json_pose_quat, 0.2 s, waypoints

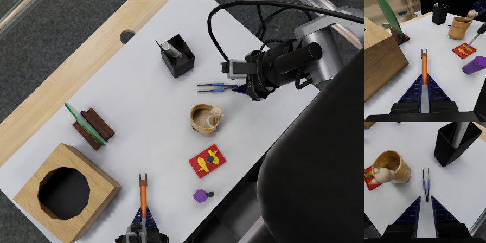R 248 -224 50, 38 38 -84, 71 -71 0, 30. L 199 180 40, 60 -59 -55, -70 -71 -1, 15. Camera 176 60 995, 11 -12 -99, -74 -68 0
{"right": {"position": [0.248, -0.224, 0.050], "rotation": [0.108, -0.887, -0.367, -0.258], "gripper": 0.030}, "left": {"position": [0.199, 0.180, 0.040], "rotation": [0.179, 0.812, -0.336, 0.442], "gripper": 0.015}}

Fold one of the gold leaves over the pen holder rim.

{"right": {"position": [0.251, -0.224, 0.035], "rotation": [0.107, -0.887, -0.367, -0.258]}, "left": {"position": [0.199, 0.179, 0.040], "gripper": 0.000}}
